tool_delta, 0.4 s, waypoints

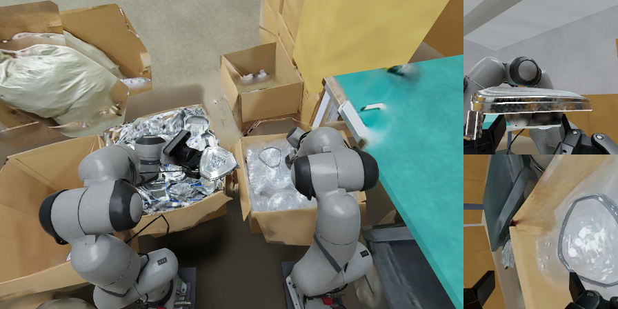R 498 1087 557, 72 58 -37, -52 81 26, 88. L -72 736 426, 79 -35 -50, -54 0 -84, 67. Camera 1551, -2 84 54, 100 3 0

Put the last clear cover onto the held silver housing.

R500490547500500500501 L500500500500500500460
